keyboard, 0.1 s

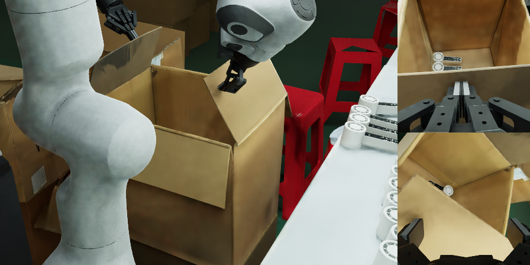R 60 425 1097, -40 65 65, 8 -68 73, 85. L -194 438 1403, 56 74 -37, -54 0 -84, 1. Camera 688, 0 48 88, 100 0 0

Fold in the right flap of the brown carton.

R> a7 f8 w5 k1 x1 L> d11 f7 s6 j1 x1
